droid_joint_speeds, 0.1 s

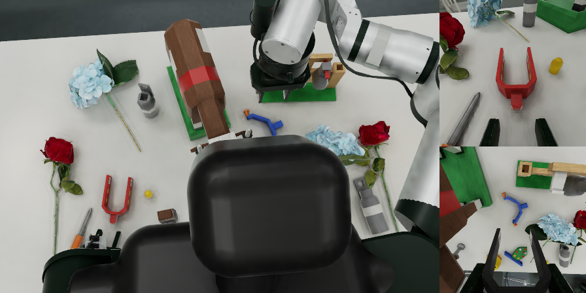R joints -98 -55 72 -93 -94 87 -29, 374 -120 310, -8 0 -100, 2 -100 0, 64. L joints 21 44 -41 -81 -127 44 -70, 105 305 42, 85 -16 -50, -19 -98 0, 36. Camera 60 26 1192, 22 -2 -98, -8 -100 0

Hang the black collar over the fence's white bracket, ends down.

[0.43, -0.06, 0.16, 0.29, 0.29, -0.46, -0.28, 0.74, 0.00, 0.00, 0.00, 0.00, 0.00, 0.00, 0.00, 0.58]
